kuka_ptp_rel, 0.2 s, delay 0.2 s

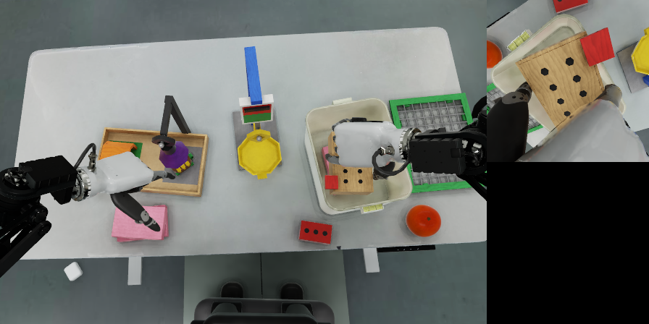R joints 120 -43 -52 92 -121 -25 24, 394 -194 143, 18 -6 -98, 40 92 1, 82, tips 54 70 228, 61 175 217, 11 109 168, -6 123 161, -22 138 155. L joints -69 70 -14 -108 83 -36 -9, 298 211 133, -34 -35 -87, 94 -16 -30, 91, tips -67 62 229, -74 178 214, -16 105 170, 1 120 164, 17 134 159. Camera 160 -10 869, 29 5 -96, 1 -100 -5

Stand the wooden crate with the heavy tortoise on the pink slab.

R: PTP_REL {A1 -2.11, A2 1.03, A3 0.22, A4 -3.05, A5 -0.01, A6 -2.19, A7 1.02}
R: GRIP(65.4)
L: GRIP(93.7)
